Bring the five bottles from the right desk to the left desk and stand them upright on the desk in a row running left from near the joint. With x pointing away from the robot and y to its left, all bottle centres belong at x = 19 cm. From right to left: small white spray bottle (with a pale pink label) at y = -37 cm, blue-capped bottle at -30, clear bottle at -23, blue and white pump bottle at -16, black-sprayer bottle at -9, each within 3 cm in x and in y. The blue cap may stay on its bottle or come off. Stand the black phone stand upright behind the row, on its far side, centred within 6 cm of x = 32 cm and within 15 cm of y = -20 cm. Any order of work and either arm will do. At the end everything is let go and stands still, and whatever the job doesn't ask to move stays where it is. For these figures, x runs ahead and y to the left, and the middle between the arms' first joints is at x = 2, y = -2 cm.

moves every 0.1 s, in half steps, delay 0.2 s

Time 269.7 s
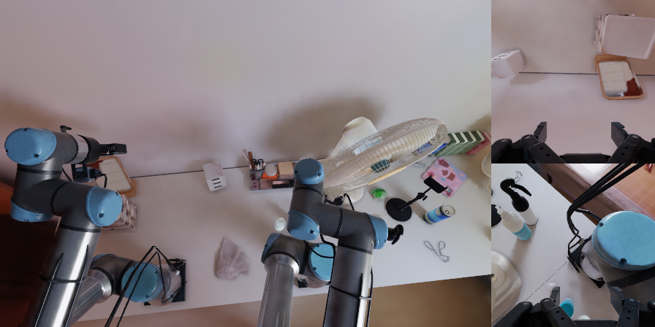C561 R558710306524595480438500421070 L386666357495587549401501489087

R710406467481500477500
R722434484486480482500
R728456495490464487500
R729492507491444491500
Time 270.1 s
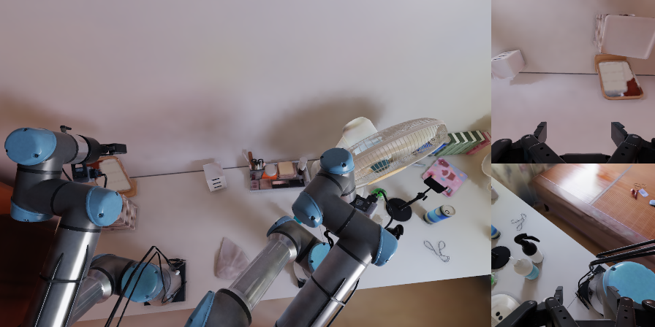C561 R581696300533590471433501426062 L386666357495587549401501489087

R730518518493428491500
R726548533493414491500
R724574545494404487500
R714596560494400483500
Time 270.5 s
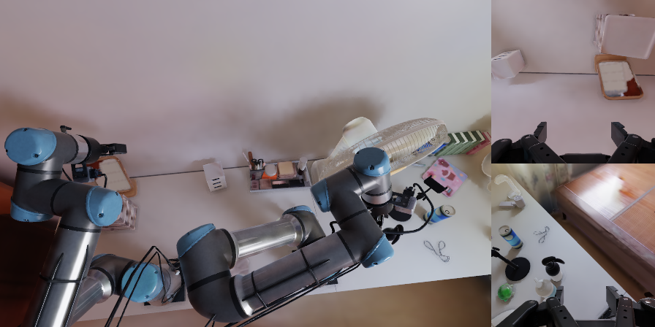C561 R607693301542588475448501415062 L386666357495587549401501489087

R700612572495398477500
R671616583495406475500
R645616591497414473500
R618612598499424474500
